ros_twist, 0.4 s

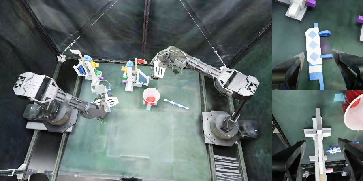R 255 -53 174, 1 25 -97, -100 6 0, 60. L 126 221 77, 68 18 -71, 32 -94 7, 53. Camera -229 14 984, 42 2 -91, 8 -100 1

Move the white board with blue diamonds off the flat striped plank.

right_twist: {linear: {x: 0.000, y: 0.000, z: 0.000}, angular: {x: 0.00, y: 0.00, z: 0.00}}
right_gripper: {position: 0.061}
left_twist: {linear: {x: 0.012, y: 0.008, z: -0.026}, angular: {x: 0.01, y: 0.02, z: 0.01}}
left_gripper: {position: 0.054}
